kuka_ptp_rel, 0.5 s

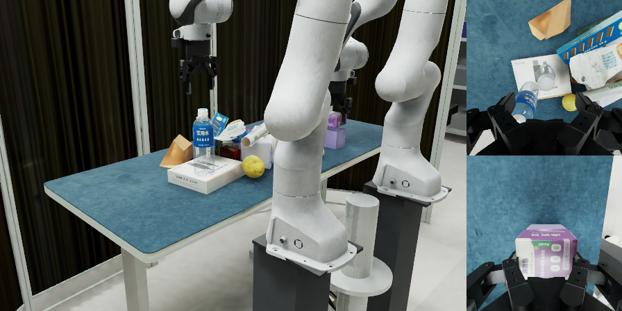R joints -1 -5 -26 -154 -8 149 22, 370 -430 112, -1 -3 -100, -100 -7 1, 60. L joints 24 -11 -34 -128 -7 119 -54, 487 149 290, 0 -1 -100, 4 -100 1, 85. Camera -605 1005 564, 69 -64 -34, -68 -74 0

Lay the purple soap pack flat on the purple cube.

R: PTP_REL {A1 -0.59, A2 -0.12, A3 0.65, A4 -0.25, A5 -0.20, A6 0.34, A7 0.22}
R: GRIP(59.9)
L: GRIP(85.0)
